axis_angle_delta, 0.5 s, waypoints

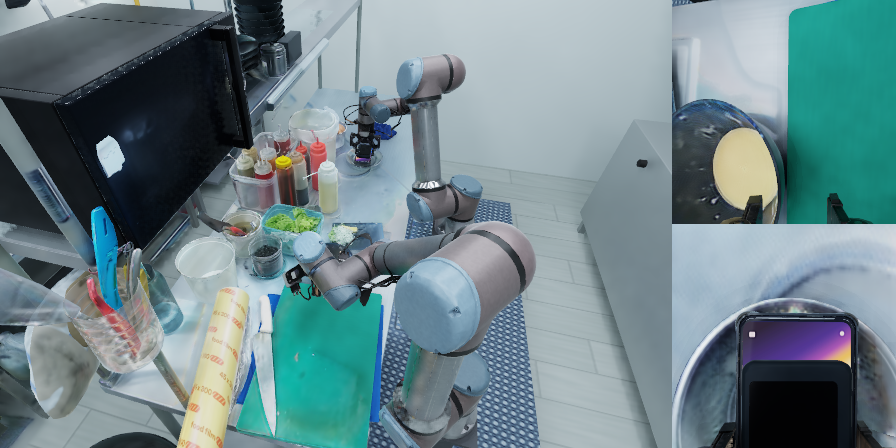R 441 -749 47, 0 0 -100, 100 8 0, 77. L 399 104 117, 3 -42 -91, -8 90 -42, 46. Camera 174 803 1023, 19 -71 -68, -97 -26 0

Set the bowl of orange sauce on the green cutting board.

right position: 0.0 0.2 -0.4; gripper: 8.8
left position: 0.0 0.0 0.0
